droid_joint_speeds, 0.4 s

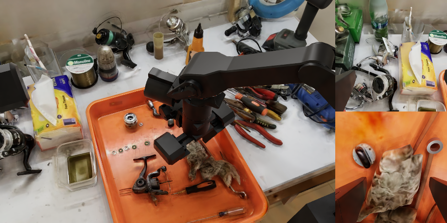R joints 42 116 84 -60 0 26, 271 -60 30, -2 -2 -100, 29 -96 1, 63. L joints -1 70 75 -45 0 -1, 354 306 287, 77 -1 -64, 0 -100 2, 86. Camera -43 127 663, 55 -21 -81, -36 -93 0

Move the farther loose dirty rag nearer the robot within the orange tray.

[0.00, 0.01, -0.04, 0.05, 0.00, 0.00, 0.27, 0.00, 0.00, 0.00, 0.00, 0.00, 0.00, 0.00]
